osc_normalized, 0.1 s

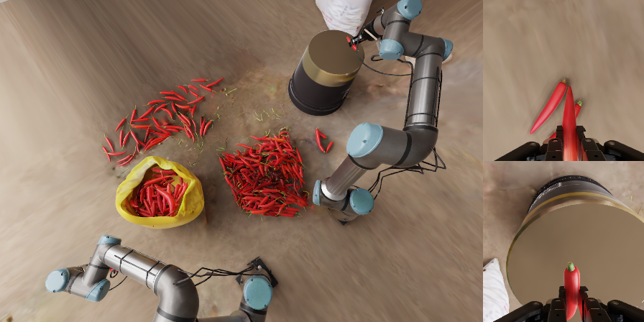R 569 -707 421, 42 -8 -91, 18 98 0, 17. L 486 817 85, 0 0 -100, -95 32 0, 17. Camera 200 232 1328, 24 -19 -95, -61 -79 0

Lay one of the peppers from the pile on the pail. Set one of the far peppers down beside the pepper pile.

[0.080, -0.032, -0.011, 0.004, -0.005, -0.023, 0.61, 0.000, 0.000, 0.000, 0.000, 0.000, 0.000, 0.62]
